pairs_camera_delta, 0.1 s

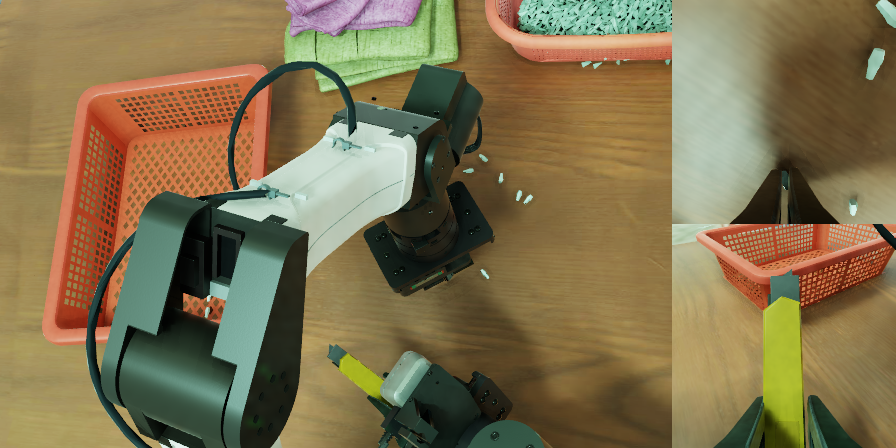R 45 147 801, -68 -34 65, 58 -80 19, 20. L 103 46 903, 26 42 87, 88 -47 -4, 4. Camera 852, -27 -40 -88

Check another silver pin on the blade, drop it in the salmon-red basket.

R: position x=+0 y=+0 z=+0 grip=-20 | L: position x=-23 y=-31 z=-50 rotation rx=+5.8 ry=+4.4 rz=+6.2 grip=-4
